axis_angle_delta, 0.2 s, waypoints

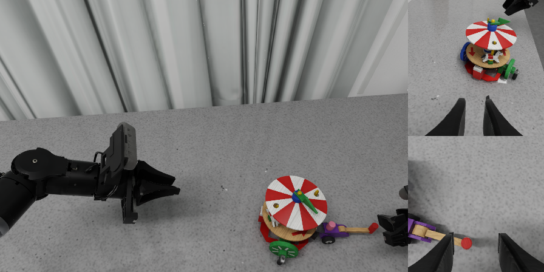R 223 -431 113, 64 5 -77, 16 -99 6, 37. L 293 7 195, 8 -91 -42, -100 -9 1, 14. Camera 2 -30 654, 66 -7 -75, -10 -99 0

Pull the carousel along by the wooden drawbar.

right position: -0.1 -0.1 0.5; rotation: -0.99 -0.14 -0.02 1.5; gripper: 3.8
left position: 0.0 0.0 0.0; rotation: 0.54 -0.34 0.77 0.1; gripper: 1.4
